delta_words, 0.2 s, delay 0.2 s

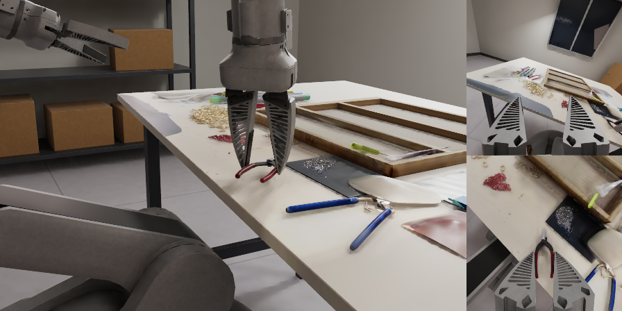R 44 218 734, 5 99 13, 92 0 -39, 46. L -240 85 1046, 83 37 42, 53 -29 -80, 119. Camera 249, 0 27 96, 100 0 0

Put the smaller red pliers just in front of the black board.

R right 1 down 7 near 1 ccw 1 close 4
